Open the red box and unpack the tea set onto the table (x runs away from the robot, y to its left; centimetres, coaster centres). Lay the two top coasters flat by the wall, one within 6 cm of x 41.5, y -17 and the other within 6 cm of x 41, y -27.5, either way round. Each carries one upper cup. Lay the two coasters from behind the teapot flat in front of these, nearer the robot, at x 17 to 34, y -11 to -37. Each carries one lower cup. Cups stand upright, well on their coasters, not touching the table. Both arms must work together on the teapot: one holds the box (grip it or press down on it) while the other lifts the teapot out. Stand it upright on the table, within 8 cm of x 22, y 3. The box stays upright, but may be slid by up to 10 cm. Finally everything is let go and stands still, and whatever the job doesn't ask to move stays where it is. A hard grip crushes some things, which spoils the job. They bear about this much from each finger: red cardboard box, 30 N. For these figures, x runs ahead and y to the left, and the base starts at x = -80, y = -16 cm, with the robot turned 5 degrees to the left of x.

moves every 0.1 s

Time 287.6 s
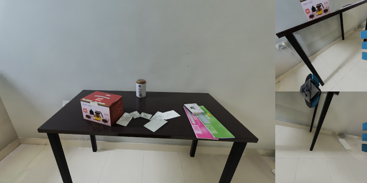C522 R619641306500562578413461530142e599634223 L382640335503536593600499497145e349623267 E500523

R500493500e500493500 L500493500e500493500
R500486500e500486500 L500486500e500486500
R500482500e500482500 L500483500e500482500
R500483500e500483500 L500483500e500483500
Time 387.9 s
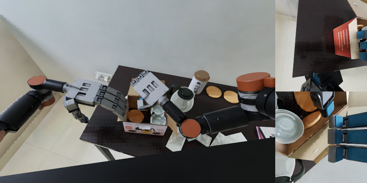C552 R506632347512593535513533407000e608598311 L454635320501600499594499534136e381599281 E492552

R499473495494501501500
R498467495495501501500
R499465496495501500500
R498464495495501501500
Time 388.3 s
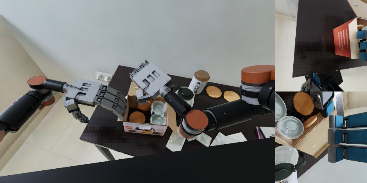C552 R506619345513596526511525404000e606593314 L454635320501600499594499534136e381599281 E492552

R498480497497501501500
R499495499e499492504
Re500494503
hold
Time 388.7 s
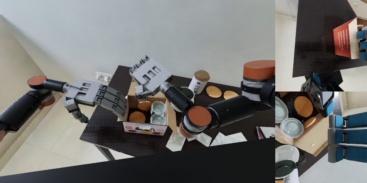C552 R505615345512596525511523403000e605589315 L454635320501600499594499534136e381599281 E492552

hold
hold
R499503501502498499526
R499507503504496499526
R500508504505495499539
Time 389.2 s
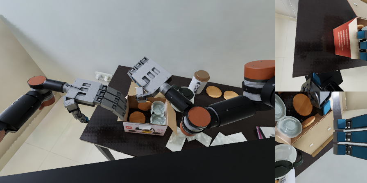C552 R505617345511595529515527405031e607590315 L454635320501600499594499534136e381599281 E492552

R501508504505495498528
R501507505505496498537
R500507505505496499528
R500510504506495499540
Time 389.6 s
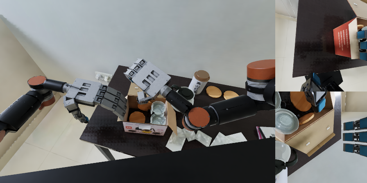C552 R505620347511593536522533408074e610589316 L454635320501600499594499534136e381599281 E492552

R501513505506494498538
R501514505505496498536
R501515505504498499521
R501524503501498499508
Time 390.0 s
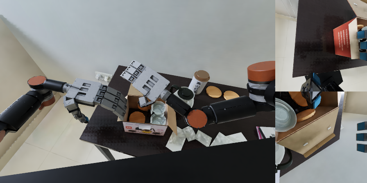C552 R504627349510589544529540413127e613591315 L454635320501600499594499534136e381599281 E492552

R502532502e498508496
R502533502
R501533502
R502534502
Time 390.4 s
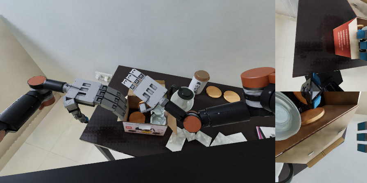C552 R505642350510589544529540413128e612595313 L454635320501600499594499534136e381599281 E492552

R502533502
R502520507
R502506510
R502501511
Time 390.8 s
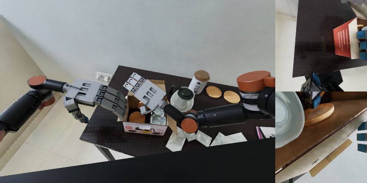C552 R506649353510589544529539413128e610597311 L454635320501600499594499534136e381599281 E492552

R501501510
R501500506
R501499502
hold
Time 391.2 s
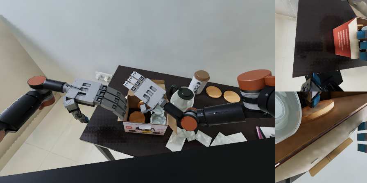C552 R506649355510589544530539413130e610597312 L454635320501600499594499534136e381599281 E492552

hold
R500495501
R501489501501501500500
R501487501
R500487501
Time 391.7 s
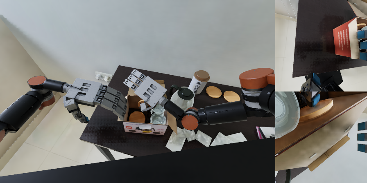C552 R506645355511589544529540413130e611595313 L454635320501600499594499534136e381599281 E492552

R500487501
R500487501500501500500
R500488501
R500489500500501501500
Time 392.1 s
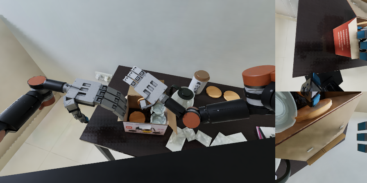C552 R506640355511589544528540413130e612594314 L454635320501600499594499534136e381599281 E492552

R501490500500502501489
R501491500500502501489
R501493500500501501495
R501494500500501501494
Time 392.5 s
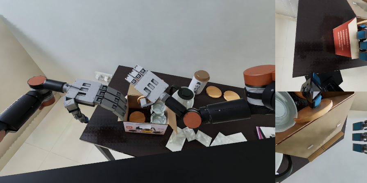C552 R507637355511589544526540412115e612593314 L454635320501600499594499534136e381599281 E492552

R501495499501502500489
R501496499501502500489
R501497498500501501493
R501498498500501501492
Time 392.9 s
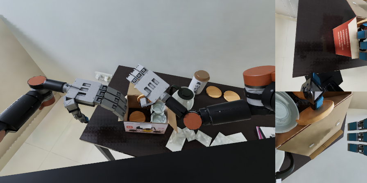C552 R507635354511589545523541412092e612594314 L454635320501600499594499534136e381599281 E492552

R501498499500501500491
R501498499500501500492
R501498499500501501490
R501499499500501501490
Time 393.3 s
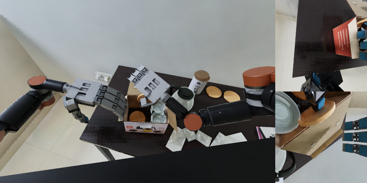C552 R508634354511589544522541412072e612595313 L454635320501600499594499534136e381599281 E492552

R501500499500501501490
R501500498500501501490
R500500498501500501491
R500500499500500500491
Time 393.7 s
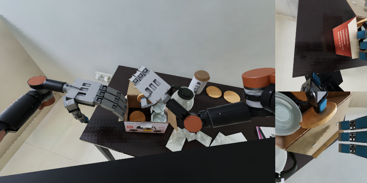C552 R508634353511589545520542412049e612596313 L454635320501600499594499534136e381599281 E492552

R501501499500501500492
R501501499500500501493
R501502498500500501491
R501501499500500501492
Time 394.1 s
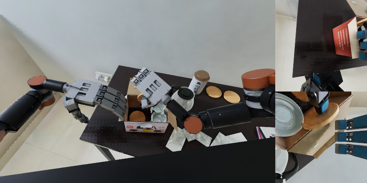C552 R508634353510589545519542411032e612596312 L454635320501600499594499534136e381599281 E492552

R500502499500500500491
R500502499500500500492
R500501499500500500480
R501500500500500500480
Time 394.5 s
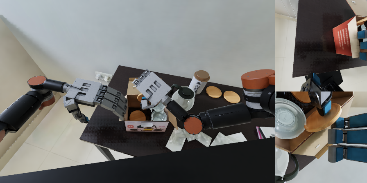C552 R508635352510589545519542411000e612597312 L454635320501600499594499534136e381599281 E492552

hold
hold
hold
hold
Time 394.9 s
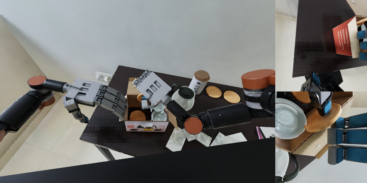C552 R508635352509589544519542411000e613596312 L454635320501600499594499534136e381599281 E492552

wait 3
R499496499496500500500
R499491499493500500500
R499489500492500501500
R499489500492500501500
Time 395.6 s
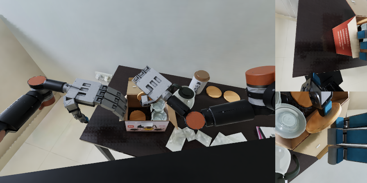C552 R508632352509593535519533408000e614593314 L454635320501600499594499534136e381599281 E492552

R499488499492500500500
R499487498492500500500
R498485497493500501500
R498485497492500501500
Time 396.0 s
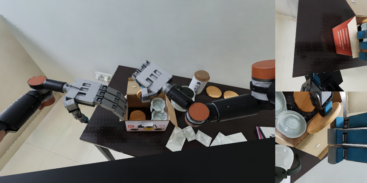C552 R508627351510596525519523405000e614589316 L454635320501600499594499534136e381599281 E492552

R499482496493500500500
R499479495495500500500
R499476493496500501500
R499473492497500501500
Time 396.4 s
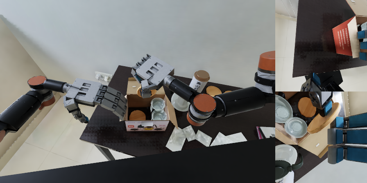C552 R508617349510598516518514403000e614582319 L454635320501600499594499534136e381599281 E492552

R499484496e498484505
R499496499e499492503
hold
hold
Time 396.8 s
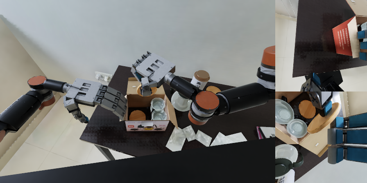C552 R508614348509598515519513403000e615579320 L454635320501600499594499534136e381599281 E492552

hold
R514498514503503500500 L499494500
R529496528507507500500 L497487500
R544497535510509500500 L495480500500500500488
R554499537511508500500 L494477501500500500488
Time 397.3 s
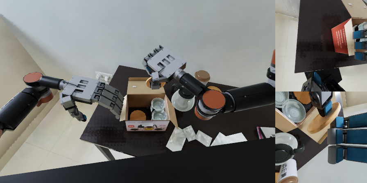C552 R522612360511596526509525404000e625578319 L453629320501600497594500534120e379598281 E492552

R560503532509507499500e546486495 L493474501501500500481
R564505527507506499500e547480492 L493471501501500500479
R566506519506503498500 L496484502
R569509513504503498500 L499497501
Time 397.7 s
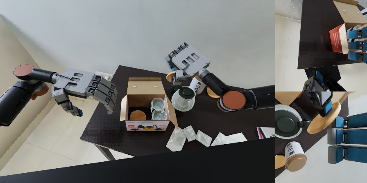C552 R550615370513593535503535406000e646571314 L451620320501600498594500534096e376596282 E492552

R570512506501503499500
R569515500498502499500e545475474
R568517495496503499500e540472472
R567517491495503499500
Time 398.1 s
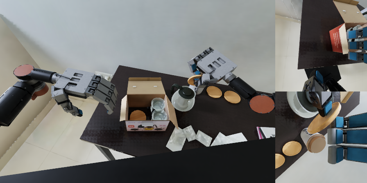C552 R579621369514594530500531405000e665562301 L450620320501600498594500534096e376596282 E492552

R566519486493502500500
R566520483492503500500
R565520479491504500500
R562520475490504501500
